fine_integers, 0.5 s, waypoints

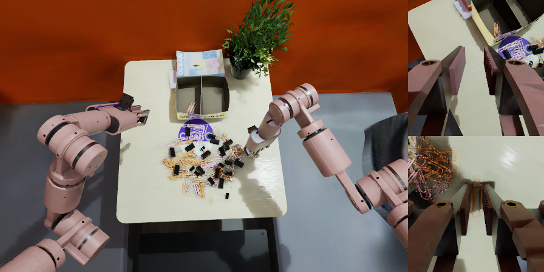R 473 -170 15, 0 0 -100, 40 -92 0, 13. L 545 173 209, 48 -27 -83, -48 -88 1, 20. Camera 207 23 943, 33 -3 -94, -3 -100 2
47317,-16950,1526,-30710,-6467,59,1272,54517,17275,20867,27822,-7063,8395,2031

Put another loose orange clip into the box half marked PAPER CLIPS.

47089,-16882,1701,-30440,-6447,-1541,719,54516,17274,20867,27796,-7050,8400,2120
